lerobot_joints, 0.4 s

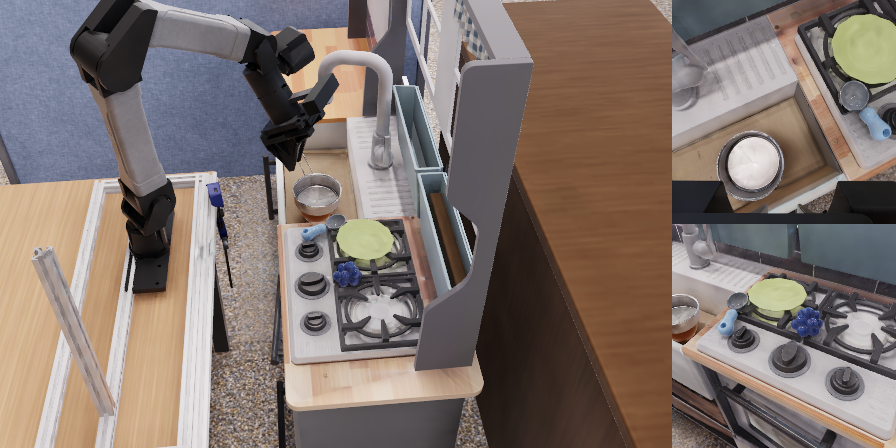R joints 36 87 58 -47 26 58, 256 136 66, 43 -22 -87, -43 -90 2, 26. Camera 250 -908 899, 6 72 -69, 100 -9 -1
{"j1.pos": 35.9, "j2.pos": 86.9, "j3.pos": 58.1, "j4.pos": -46.7, "j5.pos": 25.6, "j6.pos": 57.6, "grip.pos": 35}

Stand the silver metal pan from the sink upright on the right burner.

{"j1.pos": 34.0, "j2.pos": 89.6, "j3.pos": 55.3, "j4.pos": -39.8, "j5.pos": 25.0, "j6.pos": 55.2, "grip.pos": 34}
